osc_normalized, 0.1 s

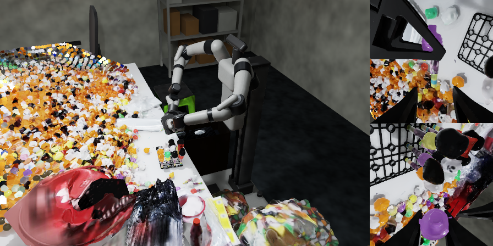R 397 17 161, 40 68 -61, -12 70 70, 25. L 430 57 196, 3 -71 -70, -11 70 -71, 38. Camera 868 1480 1242, -30 -77 -56, -93 36 0

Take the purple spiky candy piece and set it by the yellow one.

[0.000, 0.000, 0.000, 0.000, 0.000, 0.000, 1.00, -0.002, -0.001, -0.003, 0.003, 0.004, -0.001, 0.08]
